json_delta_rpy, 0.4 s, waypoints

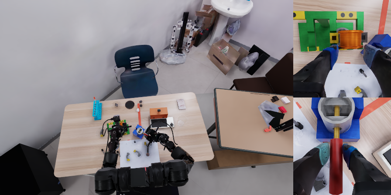R 309 -42 58, 42 58 -69, 81 -59 0, 18. L 365 129 149, 50 -7 -86, 7 -99 12, 36. Camera -42 -37 1251, 50 -3 -87, -11 -99 -2

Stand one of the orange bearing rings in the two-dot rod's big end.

{"right": {"position": {"x": 0.1, "y": 0.0, "z": 0.1}, "grip": 0.00}, "left": {"position": {"x": 0.7, "y": 1.6, "z": 1.2}, "rotation": {"roll": 0.3, "pitch": -0.5, "yaw": 0.2}, "grip": 0.00}}
